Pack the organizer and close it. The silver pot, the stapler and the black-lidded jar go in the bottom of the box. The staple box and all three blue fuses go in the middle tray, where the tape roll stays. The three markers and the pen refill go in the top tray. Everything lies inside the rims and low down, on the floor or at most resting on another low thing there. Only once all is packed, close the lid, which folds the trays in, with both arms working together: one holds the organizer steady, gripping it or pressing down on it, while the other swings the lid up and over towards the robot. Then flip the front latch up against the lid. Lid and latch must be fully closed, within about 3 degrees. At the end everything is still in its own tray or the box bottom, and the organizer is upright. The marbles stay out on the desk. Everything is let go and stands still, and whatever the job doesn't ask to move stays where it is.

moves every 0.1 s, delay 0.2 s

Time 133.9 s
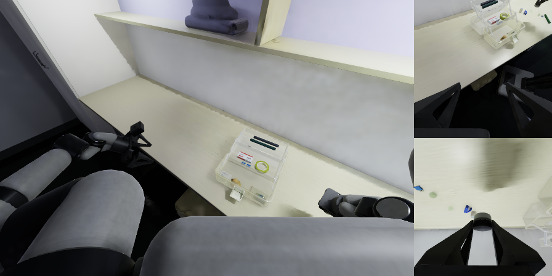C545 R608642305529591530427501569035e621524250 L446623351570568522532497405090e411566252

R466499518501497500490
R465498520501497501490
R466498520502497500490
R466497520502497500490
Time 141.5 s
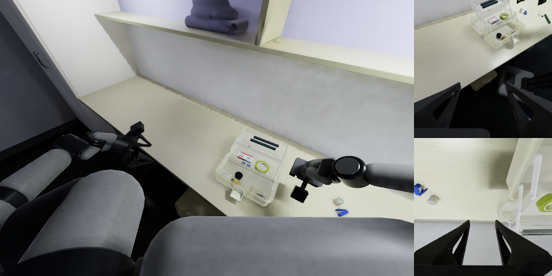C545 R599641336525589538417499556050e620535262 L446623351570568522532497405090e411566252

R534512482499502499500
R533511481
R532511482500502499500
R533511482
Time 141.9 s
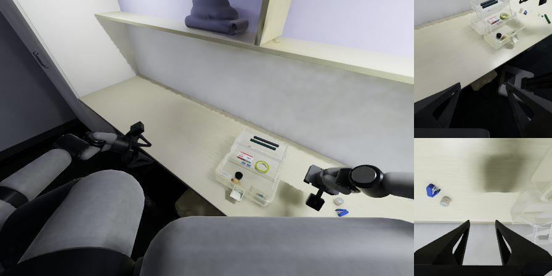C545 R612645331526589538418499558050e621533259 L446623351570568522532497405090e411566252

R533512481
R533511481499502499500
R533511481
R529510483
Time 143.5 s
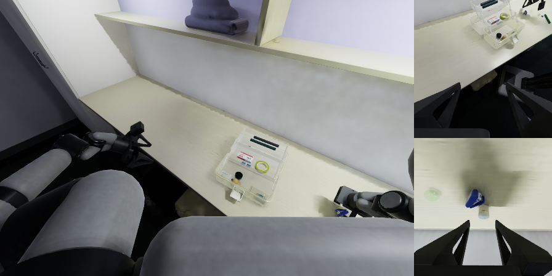C545 R641659318529588537421501561050e621540259 L446623351570568522532497405090e411566252

R498501500
hold
hold
R500506503499500501495
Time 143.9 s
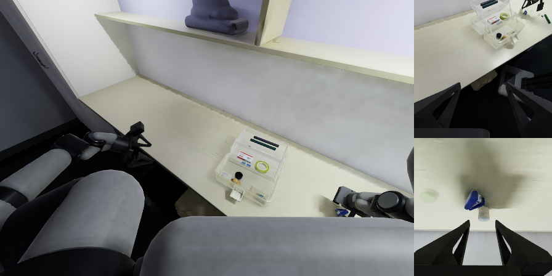C545 R641661319529588537421501561050e621542260 L446623351570568522532497405090e411566252

R501512507499500501495
R500512507
R498511503
R499507501
R501504501
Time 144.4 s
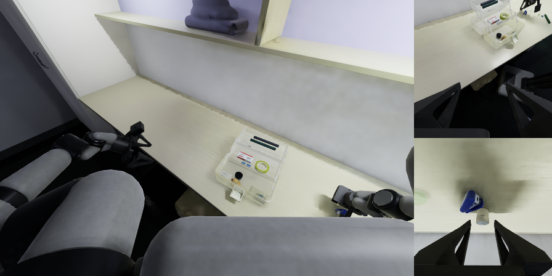C545 R642664321529588537421500561046e621545261 L446623351570568522532497405090e411566252

R500501501500500500470
R499501500500500500470
R499500499500500500484
R499500499500500500492
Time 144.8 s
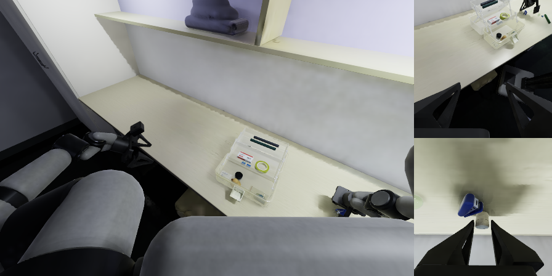C545 R643666321529589537421500561029e620547261 L446623351570568522532497405090e411566252

R499501499500500500492
R499501499500500500492
R499496498
R499491497
R497477498
R499468495
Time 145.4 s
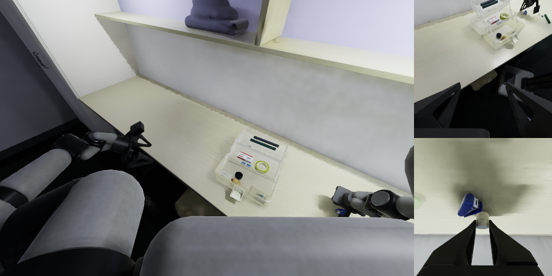C545 R642666321528589537420500561025e621546261 L446623351570568522532497405090e411566252

R503474501
R506487503
R503496501
hold
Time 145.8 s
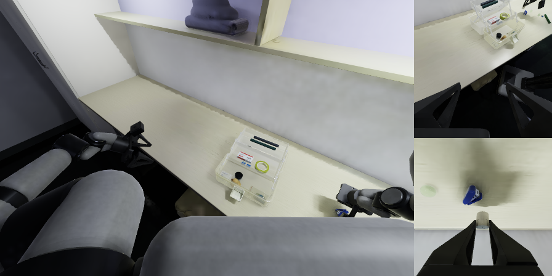C545 R641657320528588538420500560025e621539259 L446623351570568522532497405090e411566252

hold
hold
hold
hold
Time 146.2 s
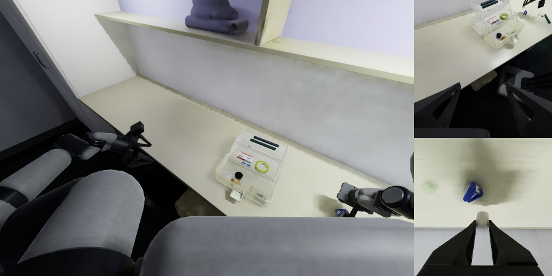C545 R641657320528588538420500560025e621537258 L446623351570568522532497405090e411566252

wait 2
R495487501
R489474502
R486465504
R489463506501499499490
R483468505
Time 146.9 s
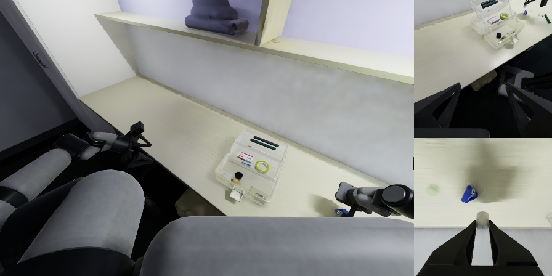C545 R637652320527589537420500560025e621534257 L446623351570568522532497405090e411566252

R478474502501499499490
R472480502
R472482504501499499490
R470487506501498499490
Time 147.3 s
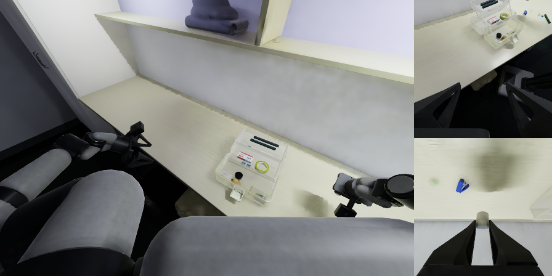C545 R628641321527589538420499560025e621525253 L446623351570568522532497405090e411566252

R468492506502498499490
R467497504
R464500504501498500490
R463499506501497499490
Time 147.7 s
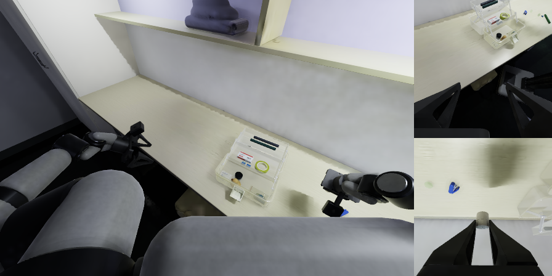C545 R614637322528588539419500559025e620524252 L446623351570568522532497405090e411566252

R463499506
R463499506
R463500506502498500490
R463500505502497500490
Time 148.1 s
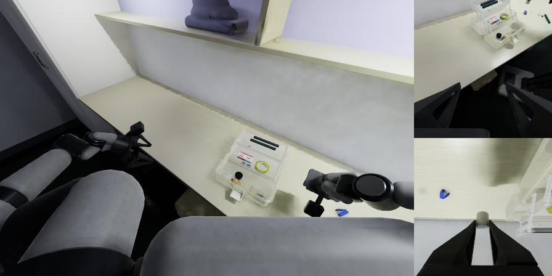C545 R602637323529587539418501558025e620527255 L446623351570568522532497405090e411566252

R462501504
R463501504
R462501503501498500490
R461501503
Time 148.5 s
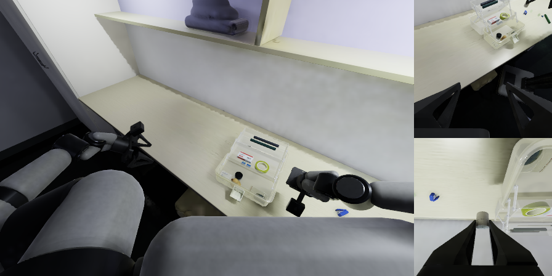C545 R586637326529586542417500556025e620534259 L446623351570568522532497405090e411566252

R461501503501498500490
R461501504
R460501503501498500490
R460501504
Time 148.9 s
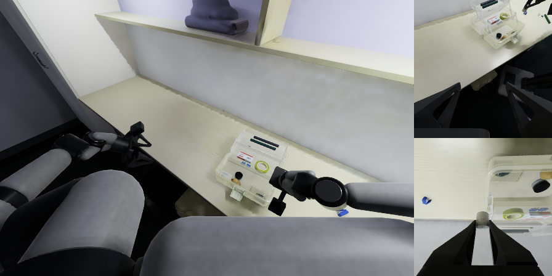C545 R574638327529585543417501555025e618541264 L446623351570568522532497405090e411566252

R461501504501497501490
R469507507
R477514509
R492521511
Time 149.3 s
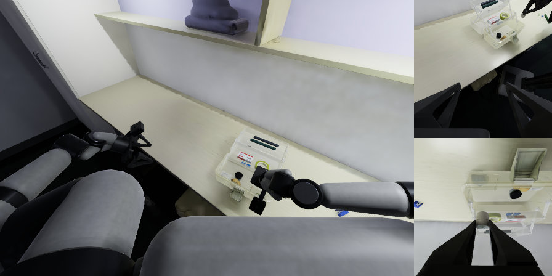C545 R558638328527585544415499553025e614550271 L446623351570568522532497405090e411566252

R500521514
R508522516
R508524514
R506524512
